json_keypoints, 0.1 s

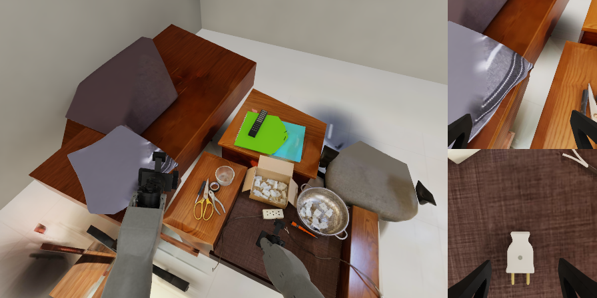R 417 -161 42, 29 -18 -94, -51 -86 0, 59. L 598 284 349, 78 9 -62, -2 -99 -17, 89. Base. Camera 159 60 1080, 60 -2 -80, -1 -100 1
{"right": {"points": [382.0, -139.9, 154.6, 437.4, -126.9, 41.7, 397.1, -195.2, 41.9]}, "left": {"points": [504.6, 273.8, 424.1, 596.5, 230.7, 340.1, 599.1, 338.0, 358.5]}, "base": [0.0, 0.0, 0.000]}

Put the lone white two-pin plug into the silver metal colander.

{"right": {"points": [382.0, -140.3, 146.7, 437.7, -126.9, 33.9, 396.9, -196.0, 34.0]}, "left": {"points": [504.6, 273.8, 424.1, 596.4, 230.4, 340.0, 599.1, 338.3, 358.5]}, "base": [-0.1, 0.0, 0.000]}
